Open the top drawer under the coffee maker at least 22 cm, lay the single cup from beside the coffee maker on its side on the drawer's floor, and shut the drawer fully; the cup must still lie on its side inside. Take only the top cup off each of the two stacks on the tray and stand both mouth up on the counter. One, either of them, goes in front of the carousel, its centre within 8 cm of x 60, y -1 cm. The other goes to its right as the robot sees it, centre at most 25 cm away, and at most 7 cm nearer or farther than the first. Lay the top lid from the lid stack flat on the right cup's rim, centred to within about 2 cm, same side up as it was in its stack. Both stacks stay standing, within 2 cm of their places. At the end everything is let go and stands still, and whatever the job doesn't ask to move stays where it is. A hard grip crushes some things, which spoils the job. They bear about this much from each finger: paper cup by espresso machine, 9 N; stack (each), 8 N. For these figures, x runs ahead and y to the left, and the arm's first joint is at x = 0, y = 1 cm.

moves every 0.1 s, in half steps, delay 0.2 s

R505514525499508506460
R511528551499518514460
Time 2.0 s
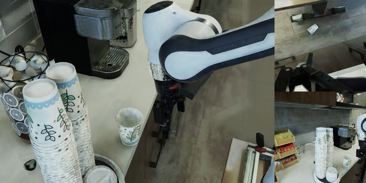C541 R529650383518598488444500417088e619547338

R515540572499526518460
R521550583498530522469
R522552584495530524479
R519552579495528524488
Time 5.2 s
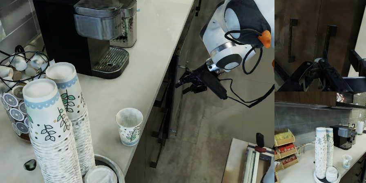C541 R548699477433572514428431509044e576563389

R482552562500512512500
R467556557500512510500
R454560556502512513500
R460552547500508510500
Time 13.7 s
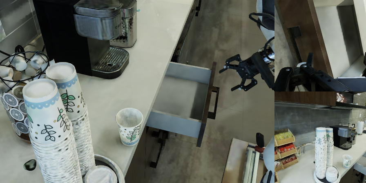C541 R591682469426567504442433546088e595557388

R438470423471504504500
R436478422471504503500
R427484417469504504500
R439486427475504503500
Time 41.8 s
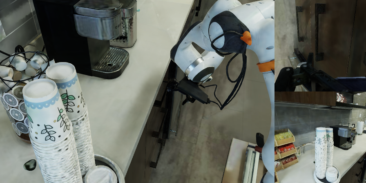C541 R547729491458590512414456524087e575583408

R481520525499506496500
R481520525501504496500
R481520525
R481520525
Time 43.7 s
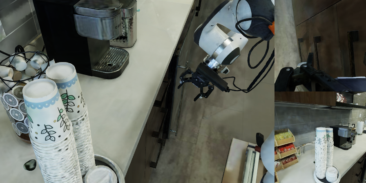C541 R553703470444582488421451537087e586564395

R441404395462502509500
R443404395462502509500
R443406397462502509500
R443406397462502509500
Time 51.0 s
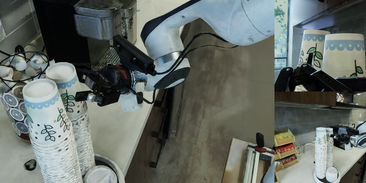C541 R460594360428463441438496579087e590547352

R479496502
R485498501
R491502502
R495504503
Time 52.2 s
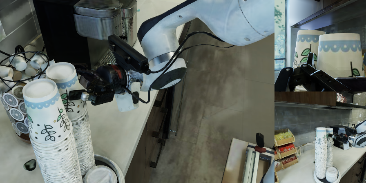C541 R456594361426463443439498580087e589547353

R504498499
R502498498
R503498496
R503498496
R503498496
R503498496
R502498498
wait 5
R502506498502500500487
R502510498502500500487
R502516498502500500489
R502520498
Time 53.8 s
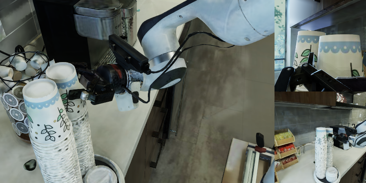C541 R456594361427463443440497580080e589547353

R502526498
R502528498
R502530498
R502530498
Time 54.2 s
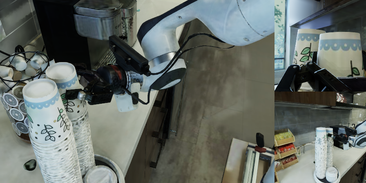C541 R456595361426463443440496580074e589547353

R502530498
R504528499
R504528499
R504530499
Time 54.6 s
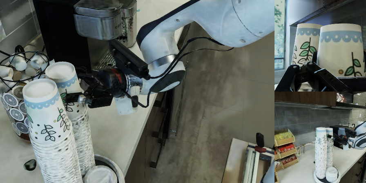C541 R456597361426463443440497580074e587547354

R502536498
R502540498
R502544498
R500546498
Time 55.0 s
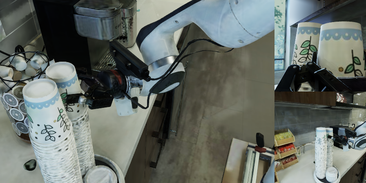C541 R456598361427462443440496580075e586548355

R500500500500500500500
hold
hold
hold
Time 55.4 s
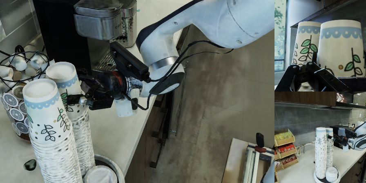C541 R457598361427461443440496580075e586548355

R500486500
R500470500
R500436500
R500406500
R498372502
R498352502
R498386500497502493500
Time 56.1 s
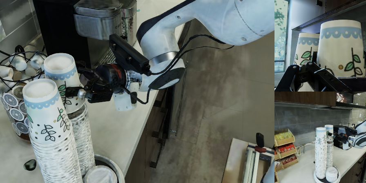C541 R457590361429460442439494579075e589547353

R500432500497502493500
R498478502497504493500
R495504507495504493500
R492512509495504493500
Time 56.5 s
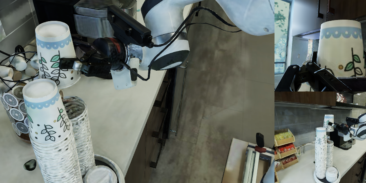C541 R457572360430460441439492579075e597546347

R492512509495504493500
R493508505495502495500
R495504503
hold
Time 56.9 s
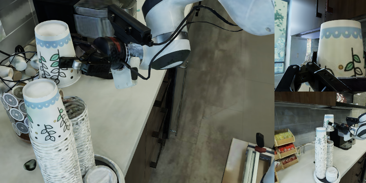C541 R457573361428461443440494580075e597545346

hold
hold
hold
R509500528505502497500
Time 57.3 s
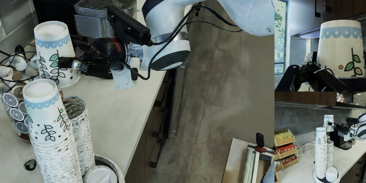C541 R456573361427461444440496580075e598545346

R520502555511506496500
R529500581516508493500
R529500571516506493500
R533496572518504493500
R533494570518504491500
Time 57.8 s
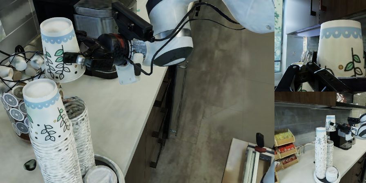C541 R458574369425463445443495582075e598545347

R536496578520504492500
R531494563518504491500
R532498565520504494500
R534502568522504494500
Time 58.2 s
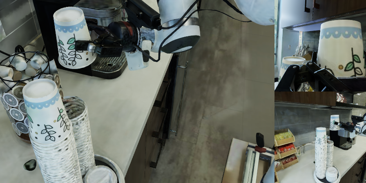C541 R462574380422469446446491584075e599545348

R536504578524504492500
R530504565522502494500
R529508569523502496500
R527512572525502497500
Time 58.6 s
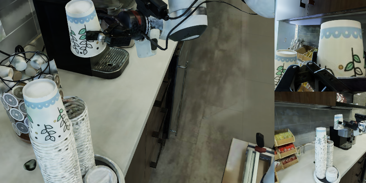C541 R467574391419475448450486585075e600545349

R529518583527502497500
R525516570525500499500
R527518572524500501500
R529518573526500501500
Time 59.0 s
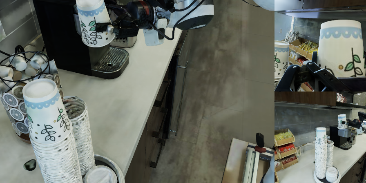C541 R471575402416482449453480586075e600545351

R533520580530500502500
R530516565526498501500
R521512541558500526500
R511510516594504549500
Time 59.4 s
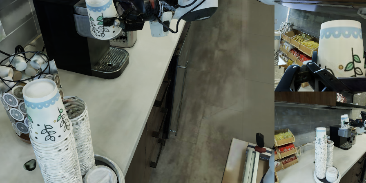C541 R475577413413487452457472586075e598546354

R506510501616506563500
R507510495596502551500
R507508493603504557500
R507508493614506563500
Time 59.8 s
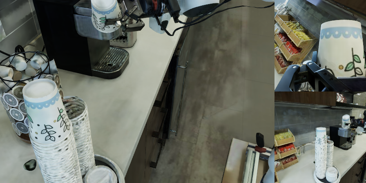C541 R476577418413488452471434569075e597546356

R507506493627508569500
R507506493600504554500
R509506494605504557500
R509506494616506565500
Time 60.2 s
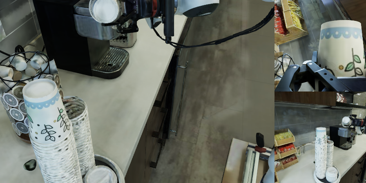C541 R476578418413488452499403526075e597546356

R508536491604500553500
R506566491585496535500
R506576491561492520500
R505590493551490512500
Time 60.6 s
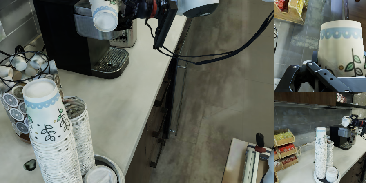C541 R475579418413489451524406477075e597546357

R505598493549490510500
R506588491544490506500
R503592493544490506500
R503596493546492507500
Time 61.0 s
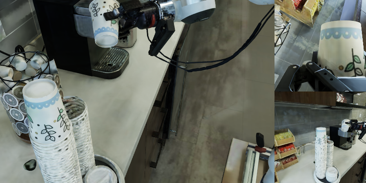C541 R475591418415497448530415456075e594547360

R502588492542492506500
R502594492544492504500
R502600490546492505500
R502590490542494504500
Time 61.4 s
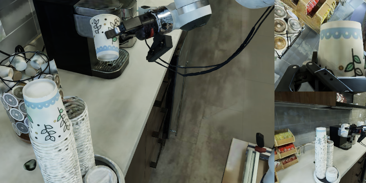C541 R475603417416504446533425443075e591548363

R502594488542492504500
R502598488546492505500
R502590488542492504500
R502594488544492504500
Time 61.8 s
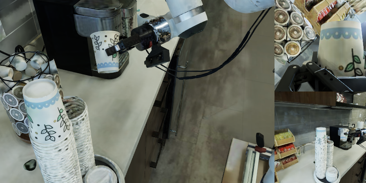C541 R474616417416512447535437431075e589549365

R502598488546490505500
R504590489542490504500
R504594489544490504500
R504598491546490505500
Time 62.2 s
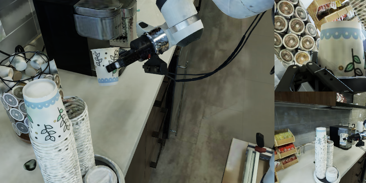C541 R473628417416520449536451421075e587550367

R504588489542490504500
R504592489542490504500
R502594488544490504500
R502584490542490506500
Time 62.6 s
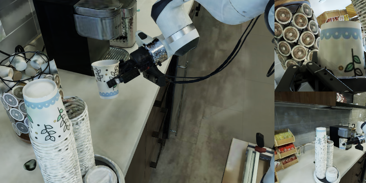C541 R473641417417528452538466414075e584551369

R500588490542490506500
R498590491544492506500
R497582493539492508500
R498580491531494506500
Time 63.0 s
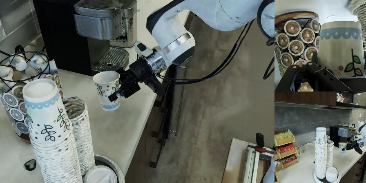C541 R473654416418536456540482410075e581552370

R499572494525494507500
R501566496519494506500
R501556496515494505500
R499548496513494505500
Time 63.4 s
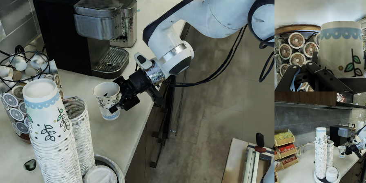C541 R473665416418541460541494409075e577554373

R496538497513494505500
R494526497511494504500
R494520499509494504500
R494518499509496504500
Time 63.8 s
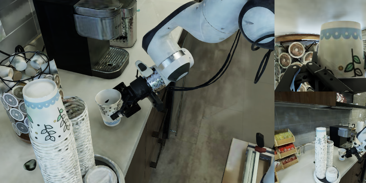C541 R473673416418542461542497409075e574556375

R492520500509496504500
R492522500509496506500
R492520498507494505500
R492516498507494505500
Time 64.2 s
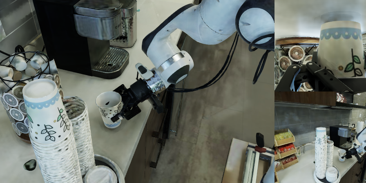C541 R474675415418542461542498409075e573557376

R492508500507494505500
R492502500507494505500
R492500500507494505500
R492500500507494505500
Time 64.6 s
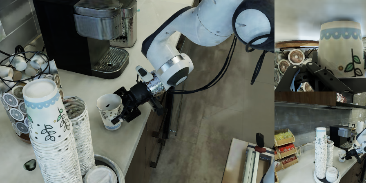C541 R474677415418542461542498409075e572558377

R494500499506496503500
R496500499
hold
hold
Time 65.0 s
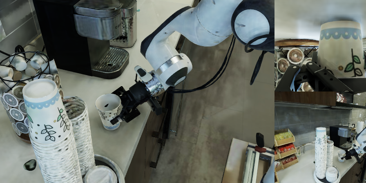C541 R473677415418542461543501410075e572559377

R504500503
R504500503
hold
hold
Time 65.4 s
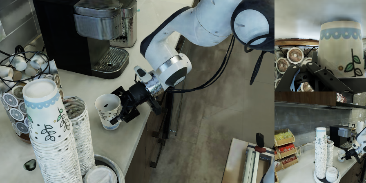C541 R472677415418542461544502410075e572559377

hold
hold
R502500498500500500513
R502500500500500500513
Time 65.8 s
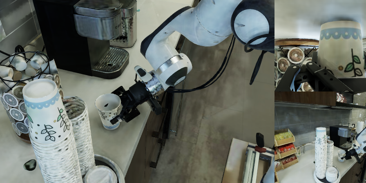C541 R473677415418542461544502410075e572559378

R528486512500500500511
R553474522
R575462533
R567460523
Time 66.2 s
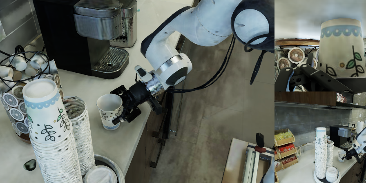C541 R473677416418542461543502410088e573558378

R585432514498502498500
R598412507497506493500
R603384481497516485500
R604360459498526479500
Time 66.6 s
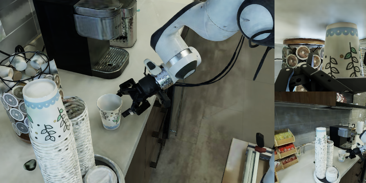C541 R482674423418544463542503409088e578556376

R579386450499522484500
R556396409501522484500
R538412377499520482500
R524430364499518482500
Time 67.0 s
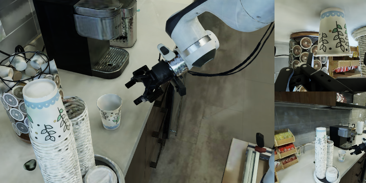C541 R493659423418549471534501406088e591548363

R520434365499516484500
R520438378501516486500
R521452410500514490500
R520454416500514492500
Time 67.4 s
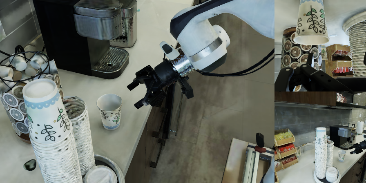C541 R494650408420556478526499404088e605545344

R519456414500516492500
R516452405500516490500
R516458419500512492500
R516454418499512494500
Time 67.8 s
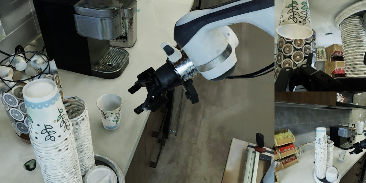C541 R495644397422560483520499402088e615548331

R516454418499514494500
R514452409500516492500
R513460421501514494500
R514456419503516496500
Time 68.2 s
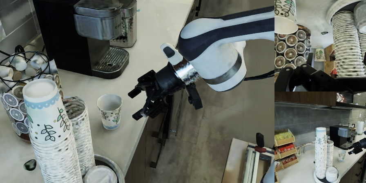C541 R495638386424564488515499401088e624552321

R514454419502518498500
R511452412503520496500
R510460427502516498500
R508456426504518501500
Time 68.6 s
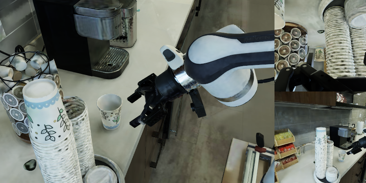C541 R494633375425566494508500400088e633558312

R504456425503522505500e562582433
R500452418505526505500e557592427
R503460433505522505500
R498454438508526510500
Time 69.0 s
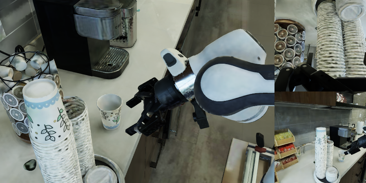C541 R493627364426567501500502400088e639567304

R489448439509532514500
R487452442509532514500
R477448442515536519500
R469442447518540524500
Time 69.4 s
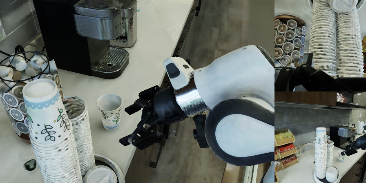C541 R491622354424564513489507401088e644577295

R462442454519544530500
R459444461520544532500
R457446467522544535500
R456448473523544537500
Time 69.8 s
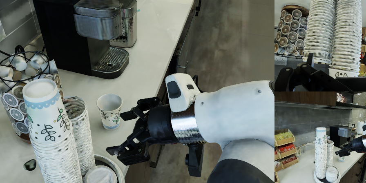C541 R486617345422554531471513405088e643591284

R456446473525544539500
R457444471525544539500e432680440
R457444467527544540500e427678455
R460446464525544539500
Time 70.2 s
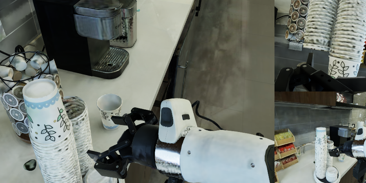C541 R479611341424535554448517416088e633613272

R461448462523544541500
R461446462525544541500e430594484
R461446460525542541500e431558487
R460448456522540543500
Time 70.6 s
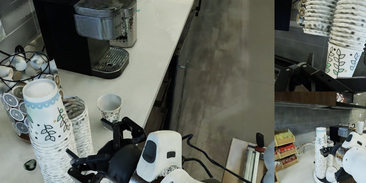C541 R472606337433515573429517432088e623629267

R473456462512528533500
R475456462512526531500e448514494
R479456463513524529500e450510494
R481454462513524529500
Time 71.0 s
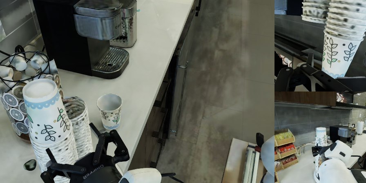C541 R467603335444500583418513445088e615634265

R486460465510516524500
R490462468508514522500e468496498
R494460468510514522500e474490499
R496462467508514522500
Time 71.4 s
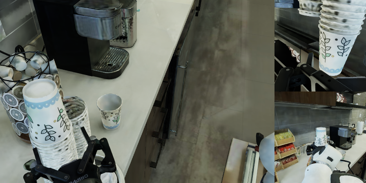C541 R463601333453491588412509454088e608634265

R494468466506512520500
R492470468504512519500e472472499
R492468470506512520500e472466499
R495472473503508517500
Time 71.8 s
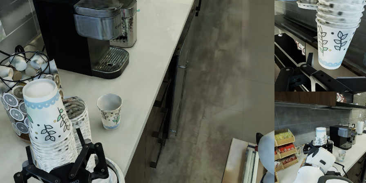C541 R462598331460483590408506461088e603634264

R499478475497504514500
R502478478496502509500e500460498
R506480479494500509500e507464497
R508480479495500507500
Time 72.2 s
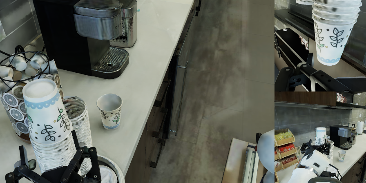C541 R460597330465478591406503465088e600633264

R508482481495500507500
R508482481495500505500
R509486487
R508490491
